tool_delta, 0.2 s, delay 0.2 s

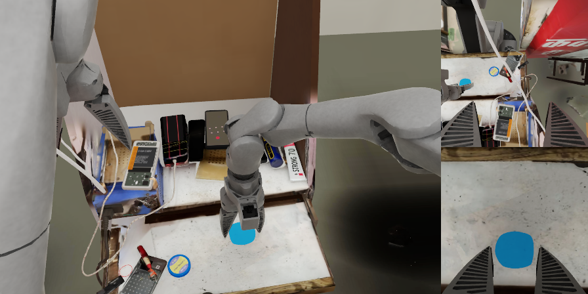R 35 890 544, 0 100 0, -99 0 -15, 79. L -242 503 481, 3 100 -2, -99 3 -10, 119. Camera 906, -2 73 69, 100 2 0

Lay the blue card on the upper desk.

R501499503500500499501
